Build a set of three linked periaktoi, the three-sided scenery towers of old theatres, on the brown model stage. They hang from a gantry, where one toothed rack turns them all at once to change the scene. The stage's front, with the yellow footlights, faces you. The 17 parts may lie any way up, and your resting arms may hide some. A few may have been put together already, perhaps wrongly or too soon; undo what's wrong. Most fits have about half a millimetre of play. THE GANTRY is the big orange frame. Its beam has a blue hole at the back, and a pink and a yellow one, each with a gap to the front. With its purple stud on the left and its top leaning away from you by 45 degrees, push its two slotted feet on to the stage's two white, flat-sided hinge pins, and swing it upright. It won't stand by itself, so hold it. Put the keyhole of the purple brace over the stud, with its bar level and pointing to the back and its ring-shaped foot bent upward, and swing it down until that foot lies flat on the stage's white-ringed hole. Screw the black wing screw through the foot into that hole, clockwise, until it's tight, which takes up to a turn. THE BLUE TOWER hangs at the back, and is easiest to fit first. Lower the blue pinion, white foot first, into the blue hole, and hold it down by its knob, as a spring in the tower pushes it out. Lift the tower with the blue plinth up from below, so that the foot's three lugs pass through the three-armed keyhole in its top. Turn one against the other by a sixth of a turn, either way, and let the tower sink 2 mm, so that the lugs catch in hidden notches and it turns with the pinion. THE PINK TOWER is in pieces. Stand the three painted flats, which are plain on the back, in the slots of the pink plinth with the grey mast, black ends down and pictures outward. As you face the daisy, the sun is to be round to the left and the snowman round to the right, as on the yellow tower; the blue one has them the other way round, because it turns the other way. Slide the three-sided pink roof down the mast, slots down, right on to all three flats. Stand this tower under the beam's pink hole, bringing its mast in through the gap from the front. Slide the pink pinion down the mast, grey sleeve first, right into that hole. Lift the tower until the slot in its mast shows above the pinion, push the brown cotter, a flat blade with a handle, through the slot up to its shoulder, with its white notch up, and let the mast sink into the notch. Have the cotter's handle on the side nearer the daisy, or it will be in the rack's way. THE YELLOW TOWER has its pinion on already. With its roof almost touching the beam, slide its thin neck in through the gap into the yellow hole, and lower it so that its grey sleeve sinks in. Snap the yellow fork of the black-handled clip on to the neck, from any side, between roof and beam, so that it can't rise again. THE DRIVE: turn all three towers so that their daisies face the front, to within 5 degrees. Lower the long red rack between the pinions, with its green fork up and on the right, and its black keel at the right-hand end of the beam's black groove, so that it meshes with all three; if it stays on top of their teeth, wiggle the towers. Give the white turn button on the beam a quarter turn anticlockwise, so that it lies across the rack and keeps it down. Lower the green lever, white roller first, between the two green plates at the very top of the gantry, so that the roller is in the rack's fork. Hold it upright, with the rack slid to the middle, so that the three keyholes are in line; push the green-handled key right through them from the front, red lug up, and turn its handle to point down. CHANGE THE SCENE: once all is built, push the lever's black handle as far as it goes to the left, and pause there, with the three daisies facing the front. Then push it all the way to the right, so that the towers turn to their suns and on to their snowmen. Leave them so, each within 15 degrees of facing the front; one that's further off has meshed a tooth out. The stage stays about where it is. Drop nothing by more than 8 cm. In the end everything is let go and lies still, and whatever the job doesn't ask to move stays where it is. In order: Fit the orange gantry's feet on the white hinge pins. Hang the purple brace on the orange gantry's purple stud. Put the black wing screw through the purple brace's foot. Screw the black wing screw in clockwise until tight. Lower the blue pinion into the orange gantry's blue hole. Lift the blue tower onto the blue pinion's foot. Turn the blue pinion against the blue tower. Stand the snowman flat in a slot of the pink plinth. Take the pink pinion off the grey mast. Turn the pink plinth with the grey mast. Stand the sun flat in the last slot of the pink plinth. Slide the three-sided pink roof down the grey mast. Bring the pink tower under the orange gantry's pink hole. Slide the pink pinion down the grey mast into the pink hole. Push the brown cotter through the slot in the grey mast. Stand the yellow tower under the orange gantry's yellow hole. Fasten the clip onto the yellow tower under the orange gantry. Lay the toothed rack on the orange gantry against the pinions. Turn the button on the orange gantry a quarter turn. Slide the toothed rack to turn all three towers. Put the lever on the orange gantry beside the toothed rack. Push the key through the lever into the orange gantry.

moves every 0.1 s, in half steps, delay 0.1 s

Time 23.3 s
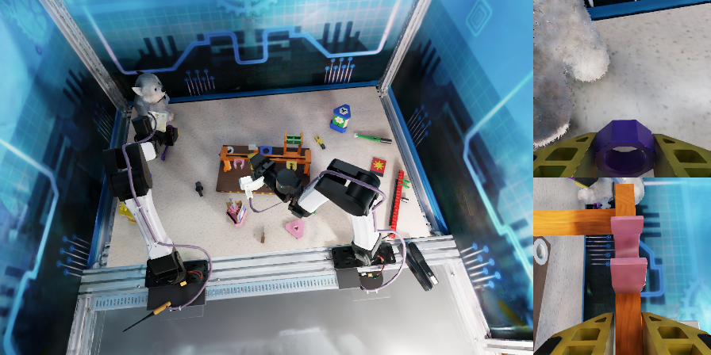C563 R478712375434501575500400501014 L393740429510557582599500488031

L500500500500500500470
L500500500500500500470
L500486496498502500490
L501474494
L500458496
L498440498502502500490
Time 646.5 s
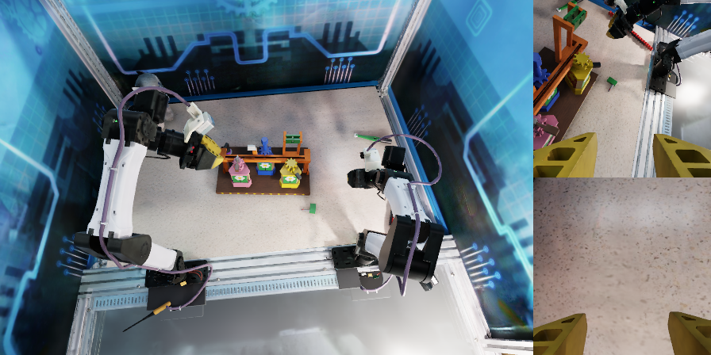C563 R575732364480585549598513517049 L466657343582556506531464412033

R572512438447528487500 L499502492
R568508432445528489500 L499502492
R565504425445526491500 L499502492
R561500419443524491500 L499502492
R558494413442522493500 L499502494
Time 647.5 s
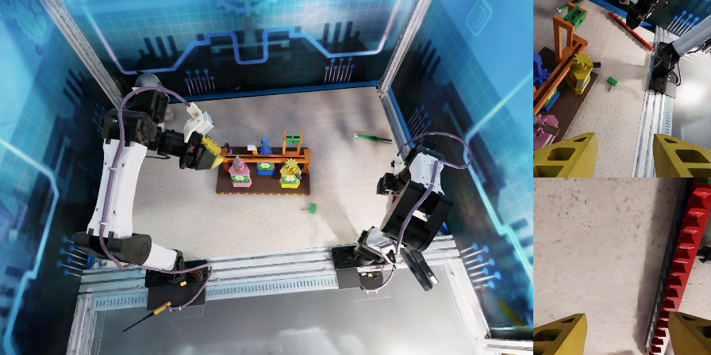C563 R599732345496600501597504478049 L466657343582556506531465412033

R527492440462510501500 L499502492
R522498452468508501500 L501502492
R518502457472506502500 L499502492
R515502465476504502500 L499502492
R511504469478502504500 L499502492
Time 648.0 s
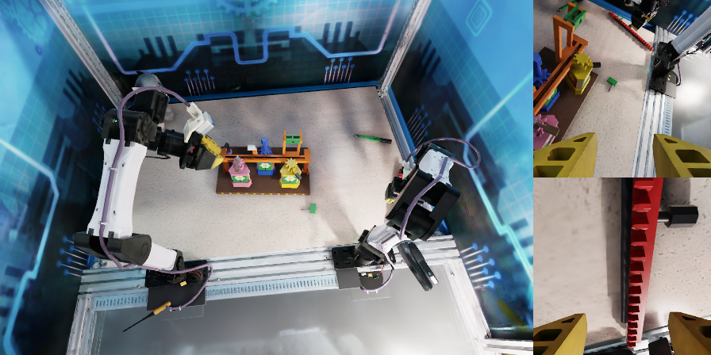C563 R604733338495599486595501470049 L466657343582556506531465412033

R505506470480502504500 L501502492
R505508470480502504500 L499502494
R502508472482500504500 L499502492
R498510472482500504500 L499502492
R496514472482500502500 L499502492
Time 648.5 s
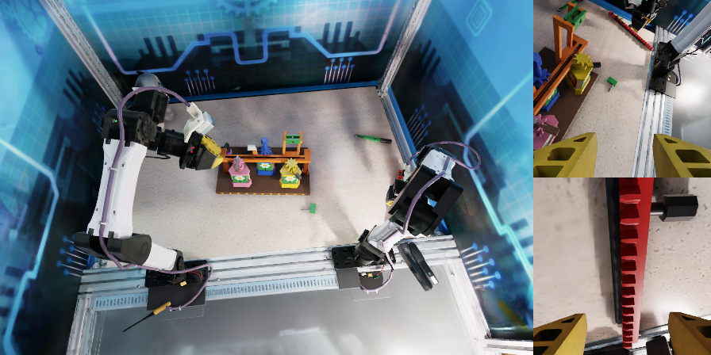C563 R605735337493598482595502469049 L466657343582556506531465412033

R496514472484500503500 L499502492
R496512474484500503500 L499502494
R498508474484500503500 L499502492
R498506476484500503500 L499502492
R498504476486500501500 L501502492
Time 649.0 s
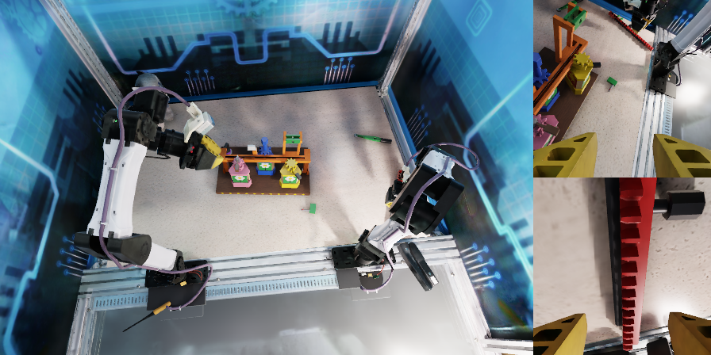C563 R605736336492598481595502469049 L466657343582556506531465412033

R498504476486500501500 L499502494
R498502478488500503500 L499502494
R496502482490500503500 L499502492
R493500483492500503500 L499502492
R493498487494500503500 L499502492
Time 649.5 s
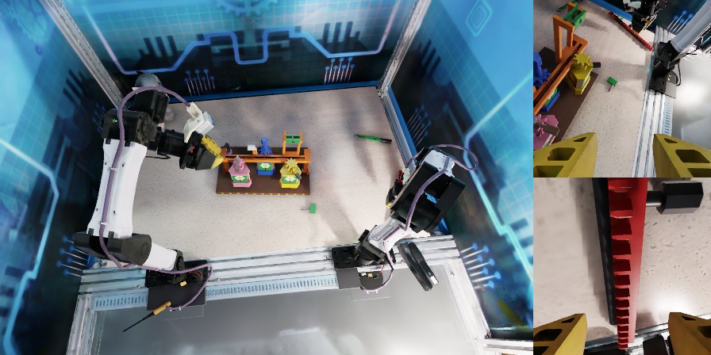C563 R606737335492597477595500469049 L466657343582556506531465412033

R493498491 L499502494
R494498496 L499502494
R496500498 L499502492
L499504492
L499504492
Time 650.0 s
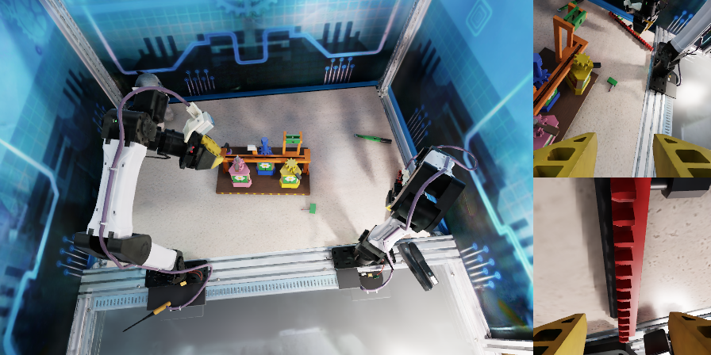C563 R605737333491596475595501469049 L466657343582556506531465412033

L499504492
R503506514514498501500 L499504492
R506512529528494500500 L499504492
R506516529542494500500 L501504492
R511512533555496495500 L499504492
R513508531559498489500 L499504494
R517508532559500485500 L499504494
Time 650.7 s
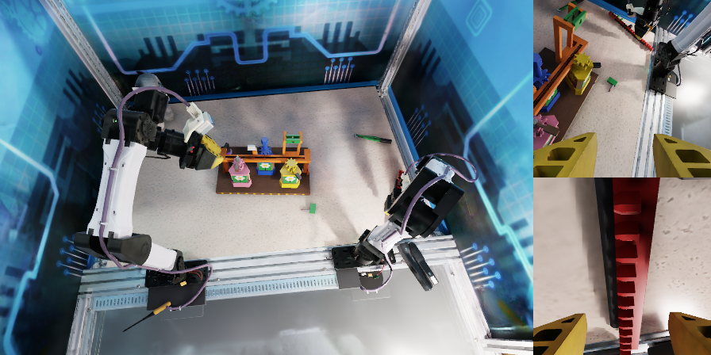C563 R604741330489598484595505469049 L466657343582556506531465412033

R515512531552500484500 L499504492
R517514532545500486500 L499504492
R521504538537498485500 L499504492
R519502538531498489500 L499504492
R517500536527498488500 L499504492
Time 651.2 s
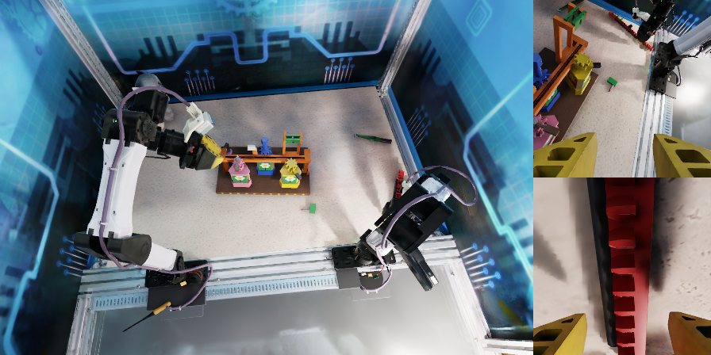C563 R603745328492600500594508467049 L466657343582556506531465412033

R513502531523498490500 L499504494
R512500527521498492500 L499504494
R513500531521498492500 L499504492
R513502531521498492500 L499504492
R511502531519498492500 L499504494
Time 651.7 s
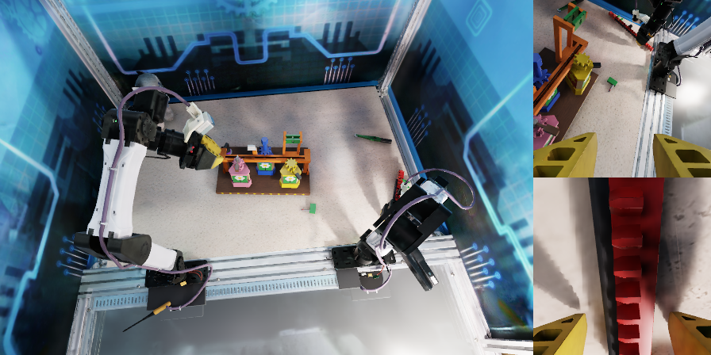C563 R602747327492600502594508467049 L466657343582556506531465412033

R511502531519498494500 L499504492
R511502531519498494500 L499504492
R509502531519498494500 L499504492
R510502529518498496500 L499504492
R510502529516498495500 L499502492
R510502529516498495500 L499502492
R509502531518498496500 L499502494
R511502531518498496500 L501502494
R509502531518498496500 L499502494
R509502531518498496500 L499502494
R510502529516498495500 L501502494
R510502529516498495500 L501502492
R510502529516498495500 L499502494
R508500523512498497500 L499502494
R505498516510498497500 L499502494
R506498519510498497500 L501502494
R508496523512498497500 L499502494
R510494527516498495500 L499502494
R514492529517498493500 L499502494
R515492531519498492500 L499502494
R513496531519498494500 L499502494
R513500531519498494500 L499502494
R513500531519498494500 L499502494
R513500531519498494500 L499502492
R513500531519498494500 L501502492
R511500531519498494500 L499502494
R510500529516498495500 L499502494
R510500529516498495500 L499502492
R510500529516498495500 L499502492
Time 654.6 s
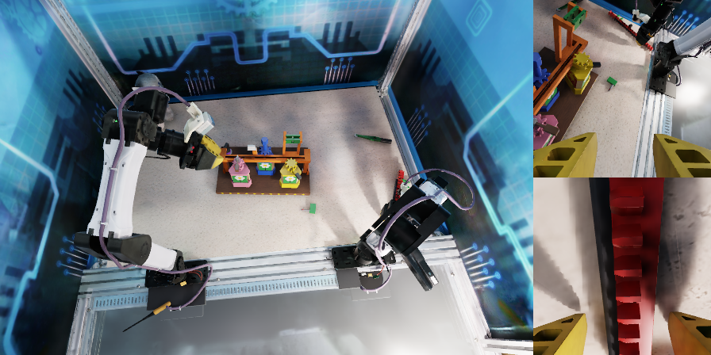C563 R602747327493600503594508467049 L466657343582556506531464412033

R510500529516498495500 L499502492
R510500529516498495500 L499502494
R510500529516498495500 L499502492
R512500529516498495500 L501502492
R512500529516498495500 L499502492
R510500529516498495500 L499502494
R510500529516498495500 L499502494
R512500529516498495500 L499502494
R510500529516498495460 L499502492
R510500529516498495460 L501502492
R508498527514498497470 L501502494
R506498523512498497475 L499502494
R506498523512498497475 L499502494
